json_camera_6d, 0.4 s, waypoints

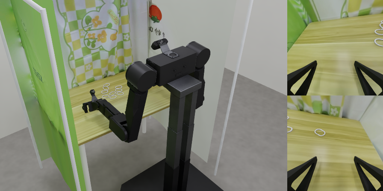R 62 -114 2235, -43 4 90, 80 -45 40, 99. L -368 73 1969, -59 10 80, 78 -22 59, 99. Base. Camera 1216, 0 -83 -56
{"right": {"position": [0.062, -0.114, 2.235], "rotation": [-0.421, -0.892, -0.165, 0.798, -0.450, 0.401], "gripper": 0.099}, "left": {"position": [-0.368, 0.073, 1.969], "rotation": [-0.237, -0.970, -0.052, 0.776, -0.221, 0.591], "gripper": 0.099}, "base": [0.000, 0.000, 0.000]}

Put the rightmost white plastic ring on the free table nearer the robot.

{"right": {"position": [0.063, -0.114, 2.235], "rotation": [-0.421, -0.892, -0.164, 0.798, -0.450, 0.401], "gripper": 0.099}, "left": {"position": [-0.368, 0.074, 1.969], "rotation": [-0.237, -0.970, -0.052, 0.776, -0.221, 0.591], "gripper": 0.099}, "base": [0.019, 0.001, 0.000]}
